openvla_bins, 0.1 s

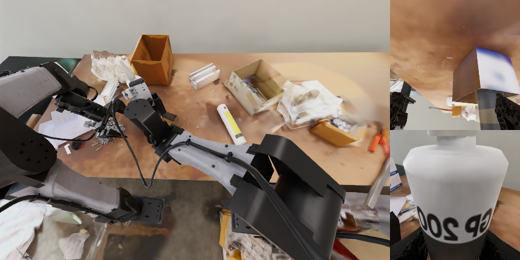R -184 -120 443, -44 -72 53, 89 -42 16, 46. L -269 -18 498, 58 39 72, 6 -90 43, 93. Camera 551, -3 -43 -90

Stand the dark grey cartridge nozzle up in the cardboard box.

128 130 132 128 128 128 0 128 128 128 128 128 128 255
